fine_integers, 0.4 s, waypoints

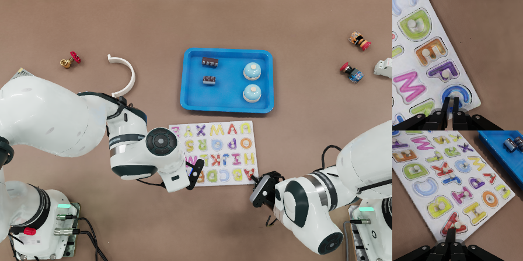R 107 -140 22, 59 35 -73, 77 -53 37, 0. L 119 124 24, 0 0 -100, -91 41 0, 9. Camera -110 23 1043, 35 3 -93, 1 -100 -3
10726,-13992,2171,24770,15248,11567,28,11924,12387,2402,-17073,26371,-7,853

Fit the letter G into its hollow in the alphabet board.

10330,-14397,979,24861,15288,11447,14,11654,12896,2959,-17006,26396,32,4
